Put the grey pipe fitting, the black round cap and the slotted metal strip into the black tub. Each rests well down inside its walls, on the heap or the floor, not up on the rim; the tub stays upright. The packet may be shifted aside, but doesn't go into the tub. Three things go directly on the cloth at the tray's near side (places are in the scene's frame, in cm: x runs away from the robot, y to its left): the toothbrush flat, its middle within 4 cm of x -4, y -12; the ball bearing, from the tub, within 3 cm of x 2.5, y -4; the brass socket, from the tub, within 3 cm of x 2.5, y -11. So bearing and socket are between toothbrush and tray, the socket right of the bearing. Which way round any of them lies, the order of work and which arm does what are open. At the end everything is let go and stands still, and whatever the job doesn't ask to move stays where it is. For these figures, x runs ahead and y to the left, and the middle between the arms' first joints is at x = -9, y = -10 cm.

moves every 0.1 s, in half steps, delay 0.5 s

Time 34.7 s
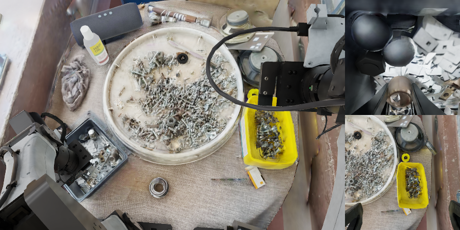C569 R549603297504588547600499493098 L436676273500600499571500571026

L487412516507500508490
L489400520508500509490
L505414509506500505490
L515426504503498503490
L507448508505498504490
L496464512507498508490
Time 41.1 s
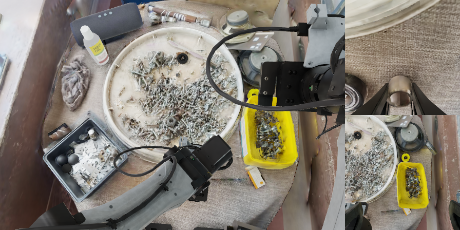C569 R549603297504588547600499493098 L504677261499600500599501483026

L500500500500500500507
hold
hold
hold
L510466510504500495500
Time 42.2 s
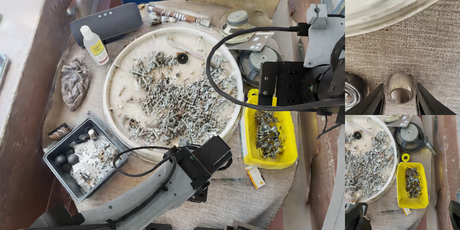C569 R549603297504588547600499493098 L503672261498600499599502484037

L482466599503498500500
L479476593503500500500
L479482593503500500500
L482488596503500500500
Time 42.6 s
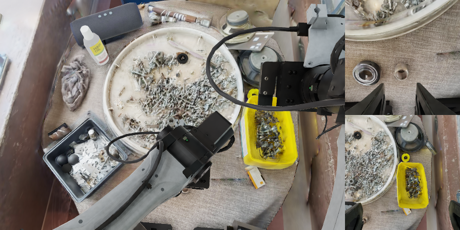C569 R549603297504588547600499493098 L503657271501600502600500493037

L482492596504500498500
L485492573
L486498566504500498500
L490504561
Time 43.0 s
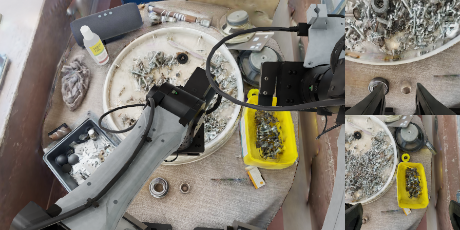C569 R549603297504588547600499493098 L500654286500600501600500498037

L488508562503498500500
L489506552
L492500545
L494502533503500500500
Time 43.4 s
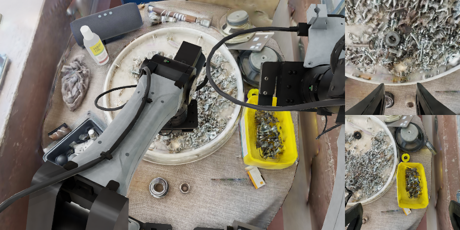C569 R549603297504588547600499493098 L498656297500600500600500500037

L494504526
L494508521
L493508518503502500500
L490512512
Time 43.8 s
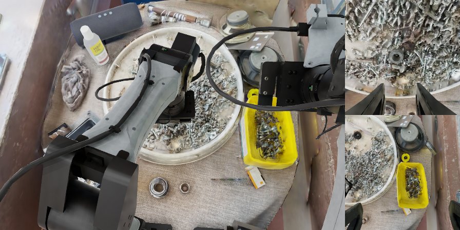C569 R549603297504588547600499493098 L497659303499600499600501501037

L489518507
L489518504
L487516500
L487510503
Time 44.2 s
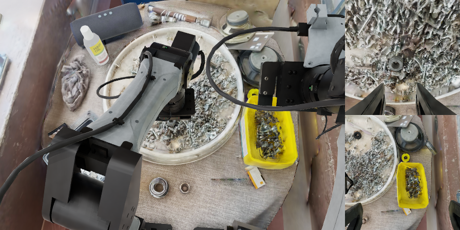C569 R549603297504588547600499493098 L497660305500600500600500501037

L487508503
L487506503
L487506503
L490506502
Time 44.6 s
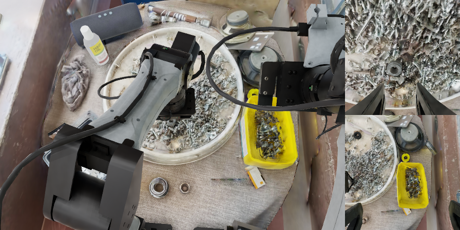C569 R549603297504588547600499493098 L497662305500600501600500500037

L494504501
hold
hold
hold
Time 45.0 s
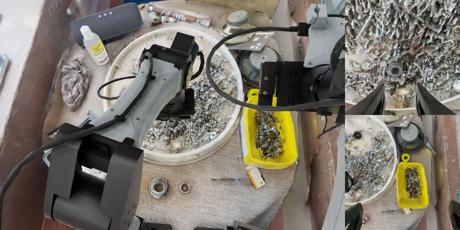C569 R549603297504588547600499493098 L496662305500600500600500500037

L496514502
L496526502
L494532501
L494524498
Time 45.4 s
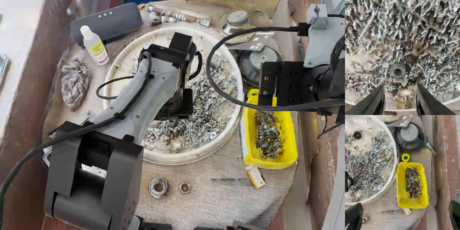C569 R549603297504588547600499493098 L496662305499600500600501500037

L497518497
L498516499
L500518500
L498514499
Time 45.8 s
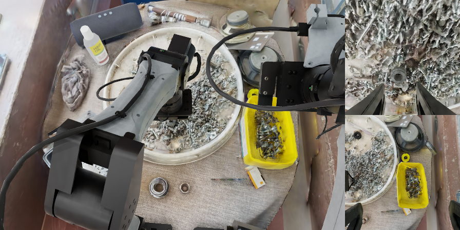C569 R549603297504588547600499493098 L495667306500600500600500500037

L498514499
L498514499
L498514499
L500508497
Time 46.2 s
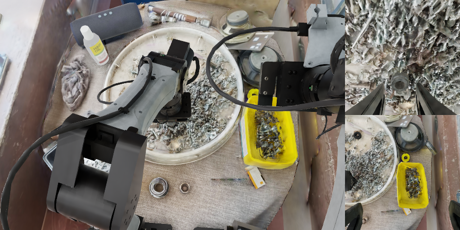C569 R549603297504588547600499493098 L495669306500600500600500500037

hold
hold
hold
L500500500499500502474
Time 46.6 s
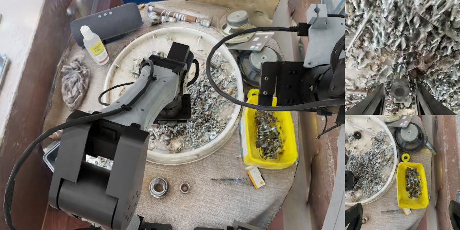C569 R549603297504588547600499493098 L495672305499600500600501500037

L500500500499500502474
L502500501500500500488
L502498501500500500490
L500498500500500500490
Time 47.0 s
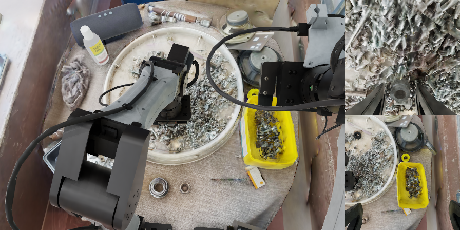C569 R549603297504588547600499493098 L495672305499600500600501500031

L502498501500500500490
L504466511504500498490
L507432523511500496490
L499418520511500496490
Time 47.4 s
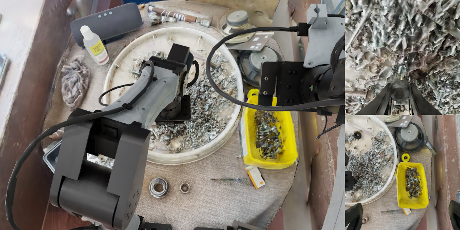C569 R549603297504588547600499493098 L495672305499600500600501500022

L491414511511500496490
L485432503508500496490
L488448506510500498490
L489460507508500496490
L491462505507500498490
L491462505508500496490
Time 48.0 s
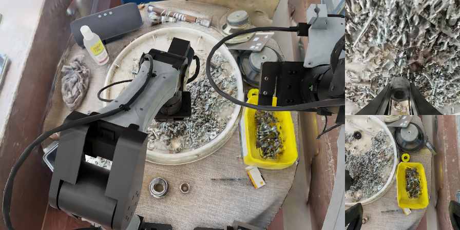C569 R549603297504588547600499493098 L494664304498600497600502500022

L492462507510502498490
L495464509511502496490
L498466512511502496490
L501470511511500496490
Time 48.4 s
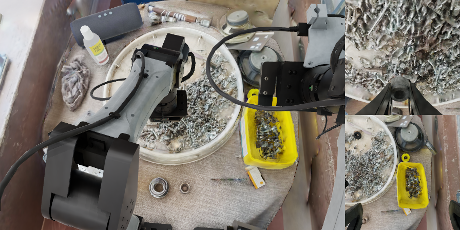C569 R549603297504588547600499493098 L492662303498600495600502501022

L501470511510500498490
L501470511508500496490
L501470511509500495490
L503474513511500496490
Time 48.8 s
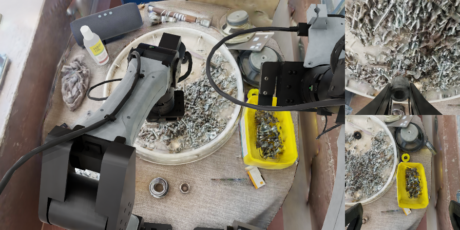C569 R549603297504588547600499493098 L491661303498600495600502500022

L502484507505500497490
L503494503
hold
L503502497
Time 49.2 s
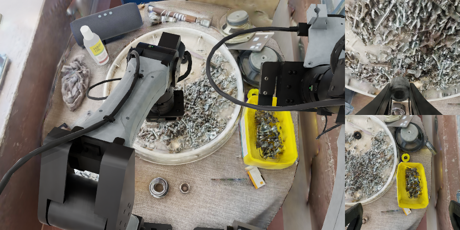C569 R549603297504588547600499493098 L490660303498600497600502501022

hold
hold
L485512480494506501490
L469522462490512502490
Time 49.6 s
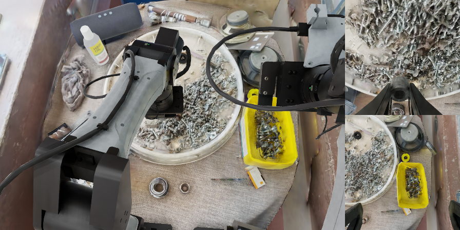C569 R549603297504588547600499493098 L490657304499600500600501500022

L446520446490524502490
L432516438493534499490
L442510451496534499490
L442508451496540499490
L439512445494544498490
L439512445494542498490
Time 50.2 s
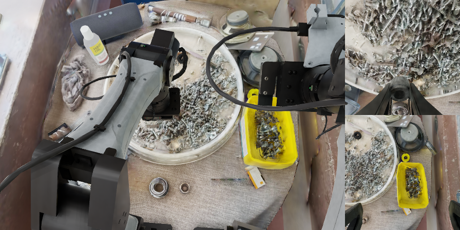C569 R549603297504588547600499493098 L486659301499600497600501497022

L440510444494546498490
L438512443494548498490
L444514445494546498490
L441514445494548498490
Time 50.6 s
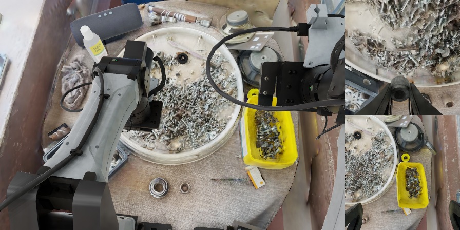C569 R549603297504588547600499493098 L474658294499600498598500480022

L438514443494550498490
L444514445493546497490
L446514446494550495490
L441516445494554495490
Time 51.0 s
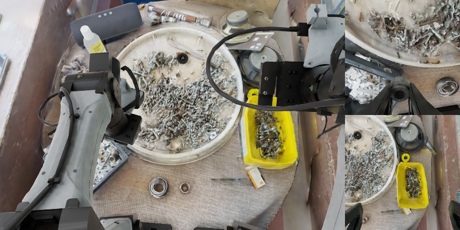C569 R549603297504588547600499493098 L464657288500600499594500466022

L452518448495548496490
L455532451494552495490
L452544451495554493490
L460546460495548493490
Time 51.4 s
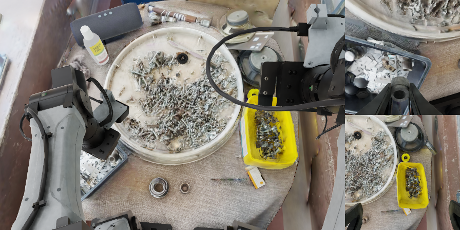C569 R549603297504588547600499493098 L452657282501600499586499450022

L477558468493542492490
L493566474492536494490
L501568473492528494490
L504560473492522494490
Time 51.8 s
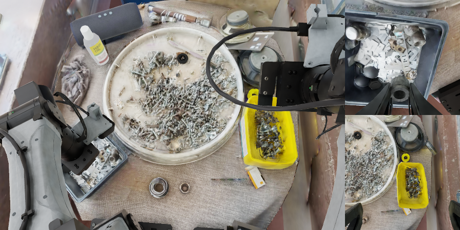C569 R549603297504588547600499493098 L440659275502600499573498432022

L503550480494514495490
L506546487494508495490
L509542489495506496490
L510540488495502496490
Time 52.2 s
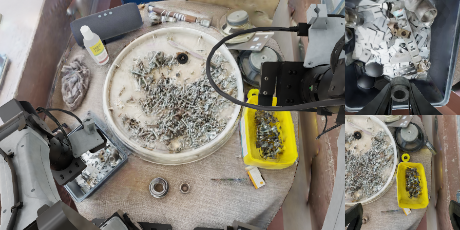C569 R549603297504588547600499493098 L436666273502600499562498421022

L511534486494502495490
L509530489495500496490
L506530492497500497490
L506530492
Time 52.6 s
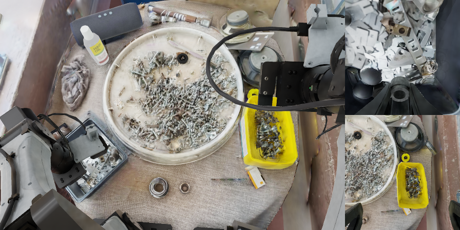C569 R549603297504588547600499493098 L435670273501600500558500419022

L510528488495500496490
L513526484494500495490
L514524483494500495490
L513522484494500495490
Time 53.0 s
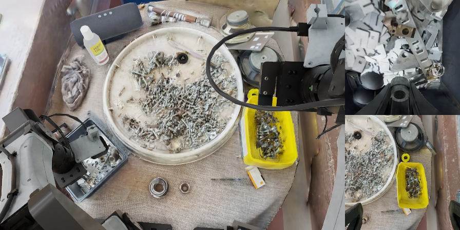C569 R549603297504588547600499493098 L434672274500600502558502418022

L513522484494500495490
L513522484494500495490
L511518486495500496490
L506510492
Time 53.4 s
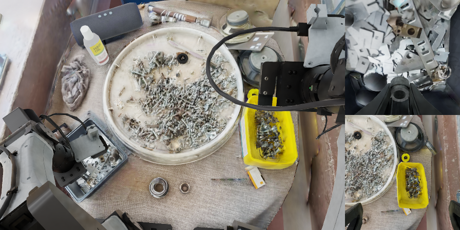C569 R549603297504588547600499493098 L434672274499600502558502418022

L503504497
hold
hold
L500500500500500500514
L500500500500500500512
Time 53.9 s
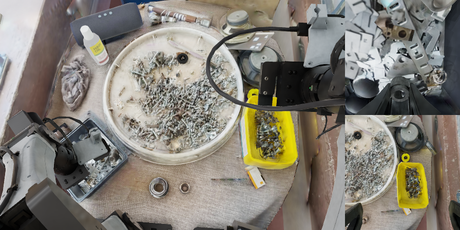C569 R549603297504588547600499493098 L435675273501600500558499418022

L500500500500500500508
hold
hold
hold
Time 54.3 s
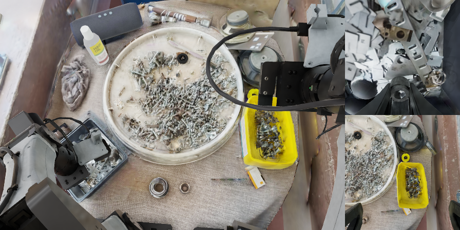C569 R549603297504588547600499493098 L435675273501600500558499418029

L491464508503500503500
L483428517508500506500
L496392537511504509500
L508370557517506511500
L530402571512506507500
L544436579510504503500
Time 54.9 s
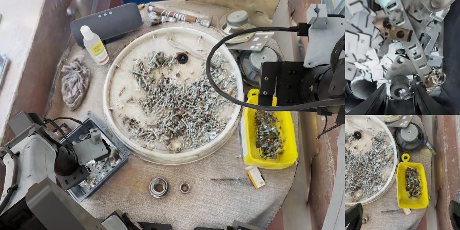C569 R549603297504588547600499493098 L436674272503600498558497418033

L555460578506500499500
L541474554504496498500
L540478558507494498500
L547480566508494499500
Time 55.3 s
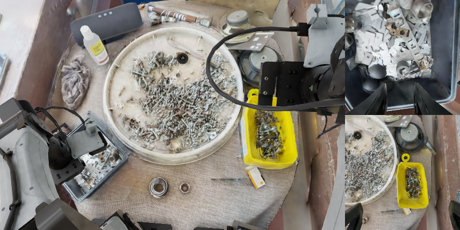C569 R549603297504588547600499493098 L438659279500600502553502415033

L556480581510498498500
L547482566510496498500
L547482569510494498506
L555480575511496496506
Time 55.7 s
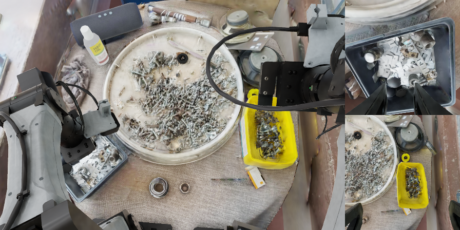C569 R549603297504588547600499493098 L445657287500600502551502414033

L563482584511498496500
L551482567511496496500
L551482567511496496500
L556480574511496496500
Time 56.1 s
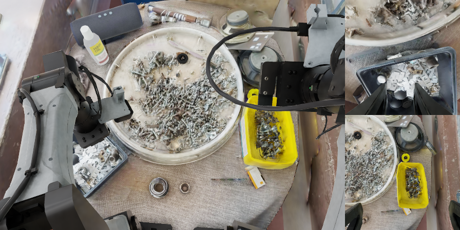C569 R549603297504588547600499493098 L451656294500600502550502414036

L569482584511500496500
L555484565509498495500
L555484562507498495500
L560482569507498495500
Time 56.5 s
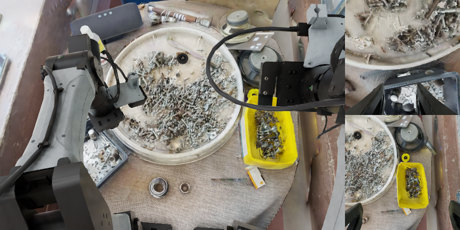C569 R549603297504588547600499493098 L460656305500600504549504413038

L572482576507500495500
L575484573505500497506
L573484572504500495506
L575484573507500495500
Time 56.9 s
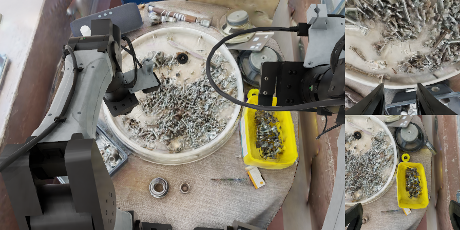C569 R549603297504588547600499493098 L466656313500600506548505413038

L555486552505498497500
L557484551505500497500
L560484559
L570484572505502497500
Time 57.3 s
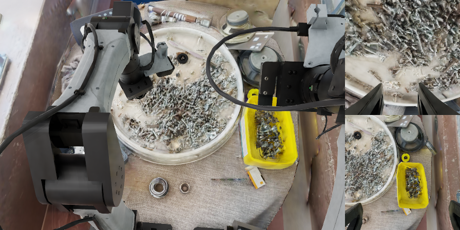C569 R549603297504588547600499493098 L477656327501600508546506411044

L556488548
L556490548505500497500
L561488555505500497500
L573490569505502497500
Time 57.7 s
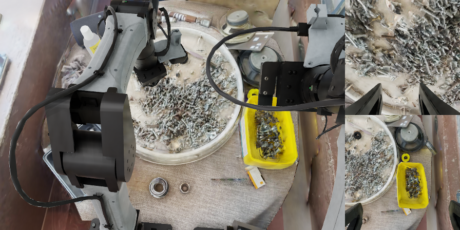C569 R549603297504588547600499493098 L483656334502600509545507411044

L558494546
L551502541
L545504539
L547508543
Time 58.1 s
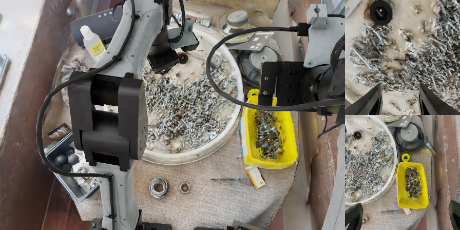C569 R549603297504588547600499493098 L490656343502599510544508411044

L545510534
L538506523
L529504515503500500500
L522506508
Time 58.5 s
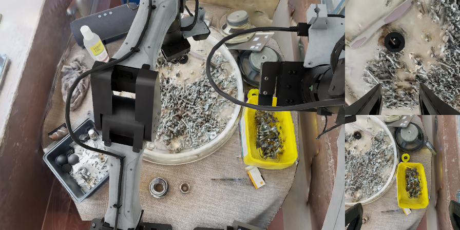C569 R549603297504588547600499493098 L497658352503599511543509410044

L519508505500500500500
L519512502
L517516504497500500500
L517514501
